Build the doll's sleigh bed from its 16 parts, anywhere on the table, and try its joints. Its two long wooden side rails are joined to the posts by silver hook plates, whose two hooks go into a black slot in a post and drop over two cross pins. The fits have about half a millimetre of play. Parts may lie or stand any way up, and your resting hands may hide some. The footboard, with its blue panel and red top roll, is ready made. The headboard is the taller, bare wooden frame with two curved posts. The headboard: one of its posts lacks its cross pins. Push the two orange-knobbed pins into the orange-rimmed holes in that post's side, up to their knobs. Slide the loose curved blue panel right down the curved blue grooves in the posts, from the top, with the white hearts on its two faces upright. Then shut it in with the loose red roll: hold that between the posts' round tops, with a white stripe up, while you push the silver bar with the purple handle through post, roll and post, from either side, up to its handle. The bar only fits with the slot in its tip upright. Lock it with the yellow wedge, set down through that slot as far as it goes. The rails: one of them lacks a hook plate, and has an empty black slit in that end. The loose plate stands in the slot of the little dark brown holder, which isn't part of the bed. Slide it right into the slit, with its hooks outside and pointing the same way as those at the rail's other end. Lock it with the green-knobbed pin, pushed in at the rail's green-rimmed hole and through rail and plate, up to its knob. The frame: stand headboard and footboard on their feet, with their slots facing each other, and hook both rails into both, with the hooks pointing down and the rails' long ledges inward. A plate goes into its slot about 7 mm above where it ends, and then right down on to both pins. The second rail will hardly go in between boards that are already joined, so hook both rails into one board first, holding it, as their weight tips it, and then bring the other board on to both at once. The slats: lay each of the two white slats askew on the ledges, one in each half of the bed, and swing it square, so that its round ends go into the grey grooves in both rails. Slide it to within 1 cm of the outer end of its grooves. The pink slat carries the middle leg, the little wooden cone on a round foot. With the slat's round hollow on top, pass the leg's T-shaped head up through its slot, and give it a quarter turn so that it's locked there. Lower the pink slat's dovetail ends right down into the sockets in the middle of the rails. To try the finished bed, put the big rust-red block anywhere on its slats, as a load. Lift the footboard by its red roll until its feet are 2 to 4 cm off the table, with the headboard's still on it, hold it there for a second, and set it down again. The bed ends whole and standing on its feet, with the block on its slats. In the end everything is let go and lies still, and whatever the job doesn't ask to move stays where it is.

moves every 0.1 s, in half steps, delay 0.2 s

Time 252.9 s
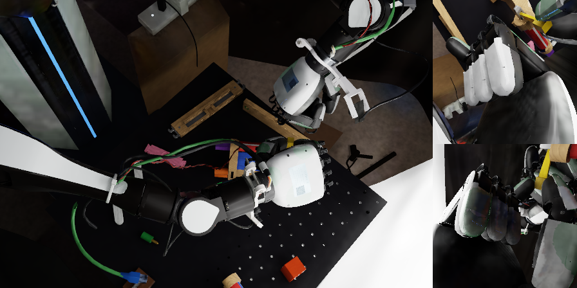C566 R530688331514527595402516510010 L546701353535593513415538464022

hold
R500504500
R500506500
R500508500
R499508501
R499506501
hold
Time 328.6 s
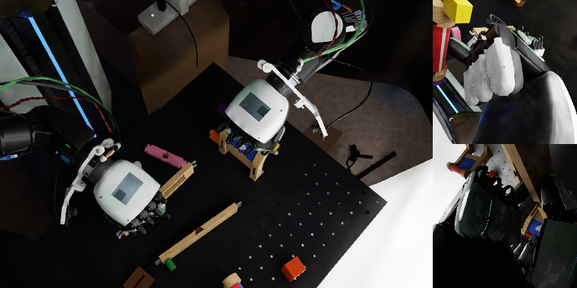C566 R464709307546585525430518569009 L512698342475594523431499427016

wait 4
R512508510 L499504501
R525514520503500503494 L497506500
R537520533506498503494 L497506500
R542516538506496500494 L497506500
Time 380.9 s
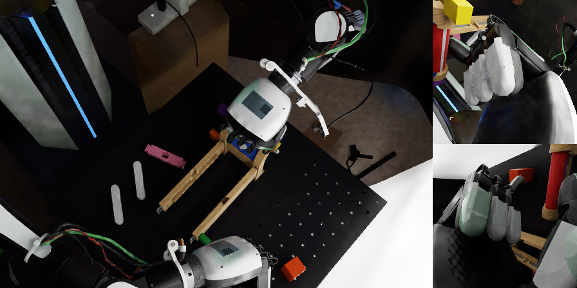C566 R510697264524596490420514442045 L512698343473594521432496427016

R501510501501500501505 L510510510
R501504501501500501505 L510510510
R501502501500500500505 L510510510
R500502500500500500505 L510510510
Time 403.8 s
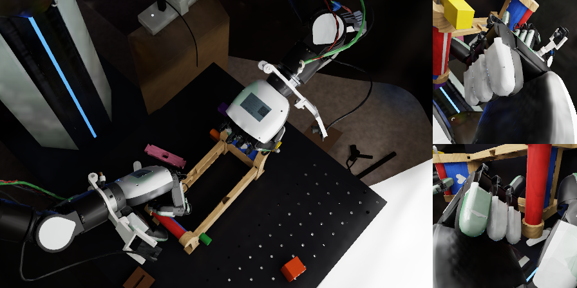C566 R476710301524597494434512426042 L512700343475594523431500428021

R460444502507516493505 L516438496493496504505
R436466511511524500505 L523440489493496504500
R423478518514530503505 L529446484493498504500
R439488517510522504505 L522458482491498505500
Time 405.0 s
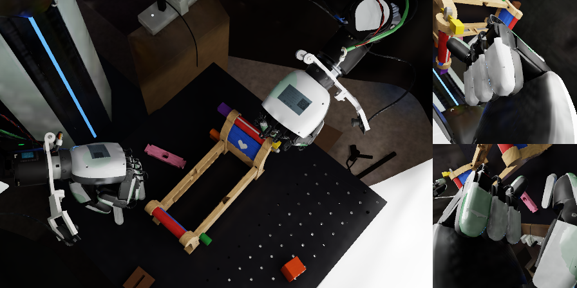C566 R451704309511599508406513468034 L528689341476594525431502427024

R488538514508508512500 L495482486493500504500
R487540515510506513500 L496482490493500504500
R490534510505504511500 L499482490493498504500
R494522506503502506500 L499482490493498504500
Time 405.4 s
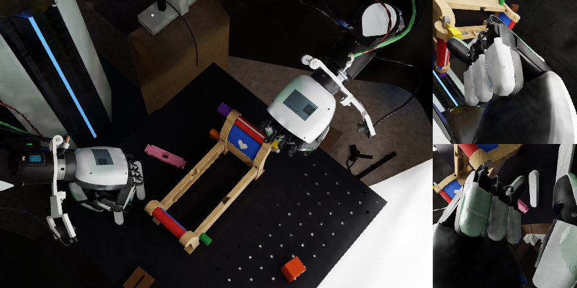C566 R447711311501599514403505476034 L529689339476594525431502427025

R500516506 L497488494
R501516504501502501500 L500492497
R501516504 L501494499
R500516506
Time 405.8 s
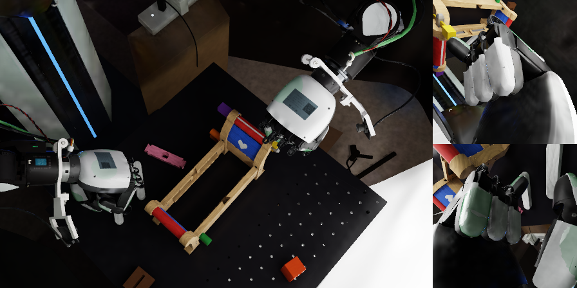C566 R446716312498599516402501478034 L528688338474594523431499427025

R500516506
R500516503501500501500
R500512503
R501506501
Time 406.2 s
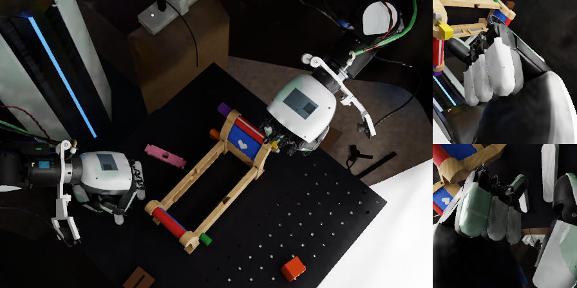C566 R446719312497599516402501479034 L528687338474594523431499427025

hold
hold
hold
hold
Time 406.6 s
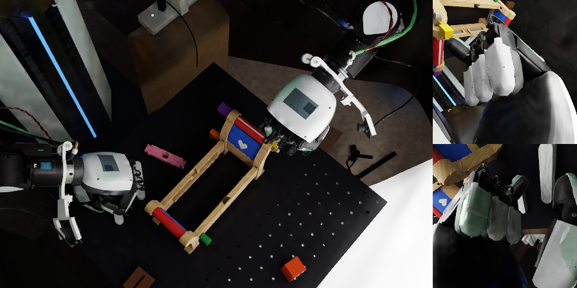C566 R446720313496599517402500479034 L528687338474594523431499427025

R501512501 L500502500
R501522504 L500504500
R498520507 L501504501
R498518510503500500495 L501506501
R500516506503500500495 L500508500
R500514503 L500508500
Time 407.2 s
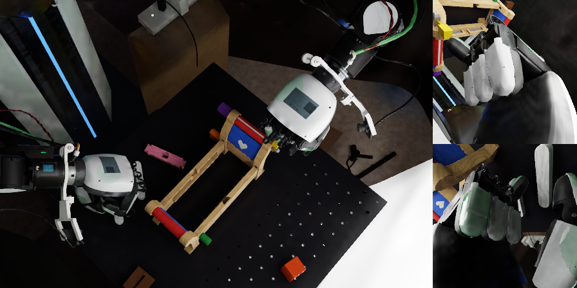C566 R446723313497599516402500479034 L528687337474594522431498427025

R500512503500500500494 L500508503
R500510503500500500494 L500506503
R500510503 L500508500
R501510504 L501510501
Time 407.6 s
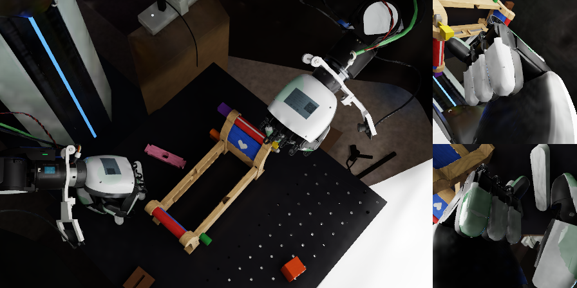C566 R446725313497599517402501479029 L529687337474594522432498427025

R503510503500500500475 L503512503
R503510503500500500476 L504512504
R504510504500498500483 L503510503
R501506507500498500490 L500508503
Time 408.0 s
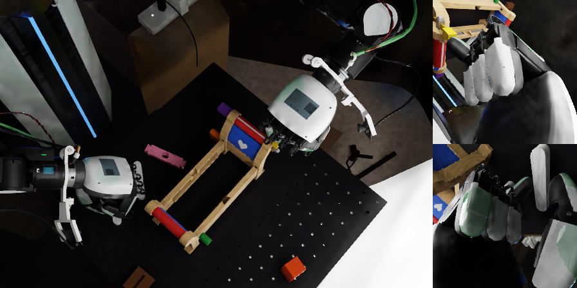C566 R445725313497598517402500480017 L529688338474594522432498427025

R498502507501498501490 L499506501
R497502506501498501490 L499504501
R497502506 L499504501
R497502506 L499504501
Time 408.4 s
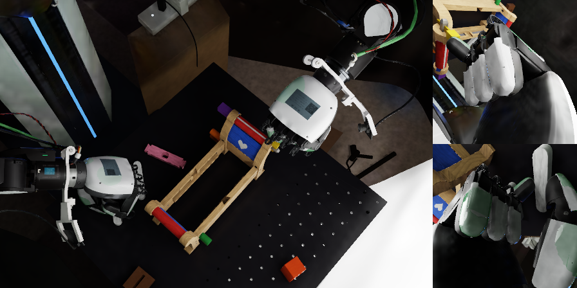C566 R446725313498599516402501480014 L529689338474594522432498427025

R497502506 L499504501
R498502504
R497502503
R497502503
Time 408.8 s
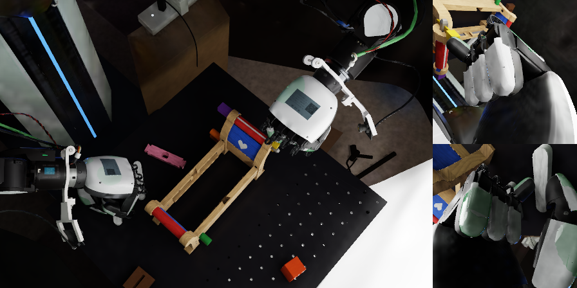C566 R446725313498599516402501479014 L529689338473594521432497427025

R497502503
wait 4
R500482503 L503488503
R500462506501498499490 L504476507
R511450506499492493490 L504472518497504497500
R524448496496488484490 L502470523492506497500
R534458498496482479490 L497482547490510496500
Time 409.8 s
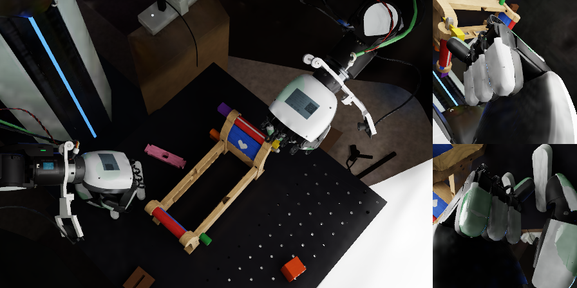C566 R444723316495598519403500477014 L530689340475594524431500427025

R541466500496476479490 L497494569490512493500
R533476494496484484490 L500496558496508496500
R536476494498482483490 L500496561494506494500
R539472507500472480490 L497498564489508491500
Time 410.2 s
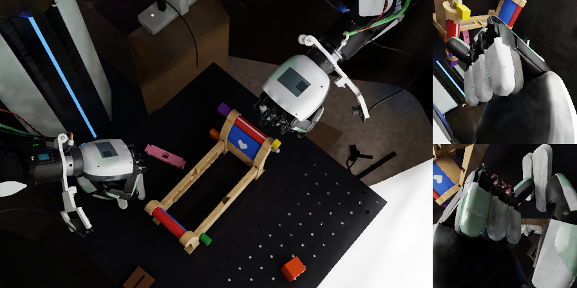C566 R449717318501598519407508464014 L528687347480596522425499434025

R549464511499466476490 L489496566490508493500
R552462508501466477490 L493498562492502494500
R555462508500464480490 L499498537494500497500
R559462507499464482490 L502496517
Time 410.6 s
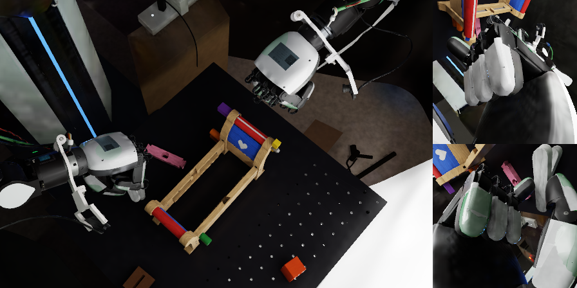C566 R454713321506598520417517447014 L526687358487597518421501439025

R568462504496464484490 L503494503
R575462503496462487490 L500494497
R585464502495462489490 L500494497
R589466504495460491490 L502494496
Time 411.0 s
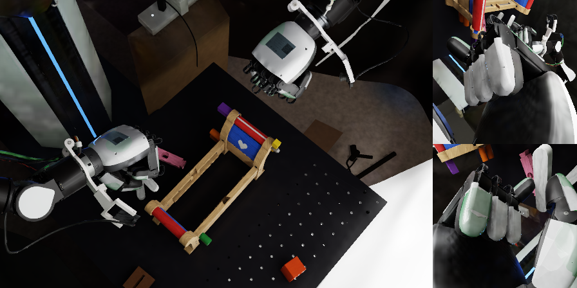C566 R462709323506597522434520428014 L526687362488598517421501439025

R592472506493460496490 L500496497
R595474509492460500490
R596480514491460503490
R596484519491460505490
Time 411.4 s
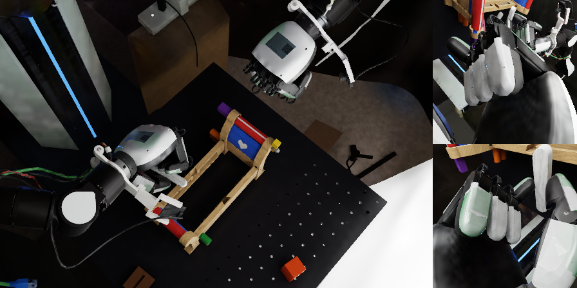C566 R476705323501598518453516413014 L526687361488598517421501439025

R589488523490462507490
R579490527490468507490
R562490527494474506490
R549494522496478504490
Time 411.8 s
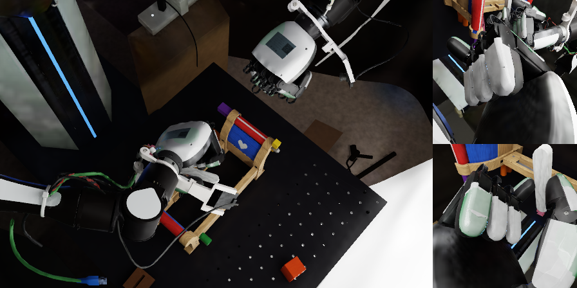C566 R490704323491599509473507404014 L526687361487598517421501439025

R538500516494482503490
R531502512494486503490
R520504512499492501490
R511506506
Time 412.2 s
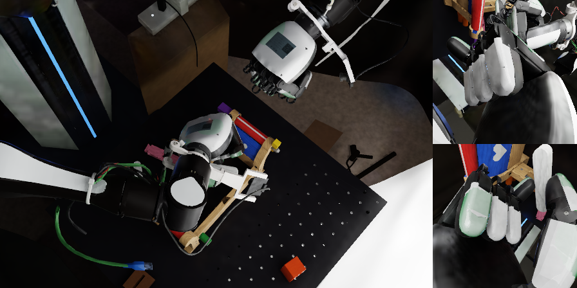C566 R498705326486599504484502401014 L526687361487598517421500438025

R504510502
R500512497
R499512496
R500508497
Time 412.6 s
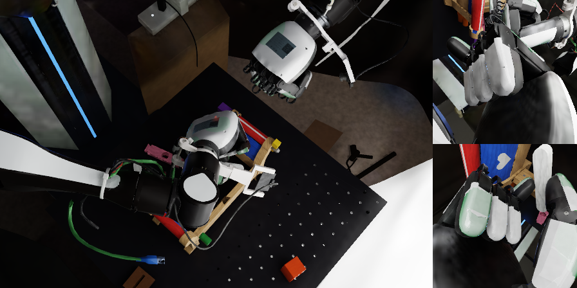C566 R500707327486599503486501401014 L526687361487598517421500438025

hold
R500496497
R502494496
R500494494
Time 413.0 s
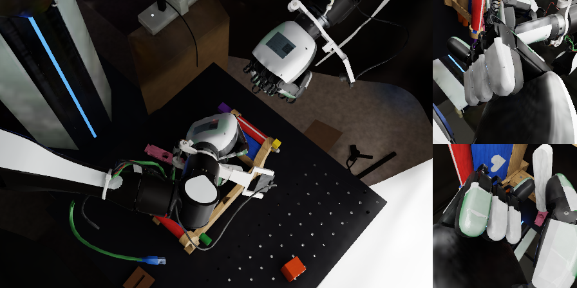C566 R500709328486599503487501401014 L526687361487598517421500438025

R500492494
R500492494
R500496494
R500496497
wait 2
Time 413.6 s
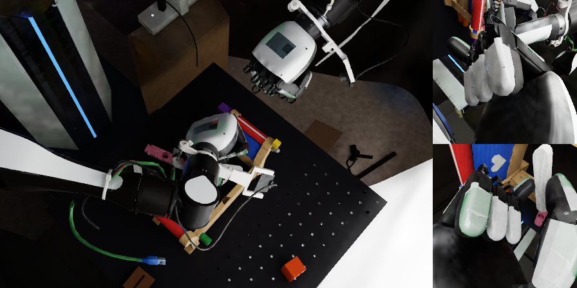C566 R500709328486599503487501401014 L526687361487598517421500438025

hold
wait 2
R499504499503496503490
R499508499506494506490
R501514499504496504490
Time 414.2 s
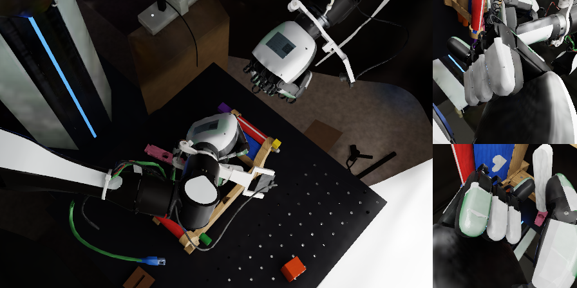C566 R500709327486599503488502401014 L526687361487598517421500438025

R504516504
R503518506
R501518504
R503514503
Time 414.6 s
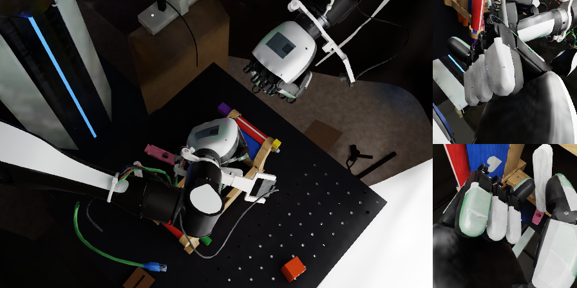C566 R500710326484599505490503401014 L526687361487598517421500438025

R501514504501502501490
R501514504
R500518503
R501520501500502500490
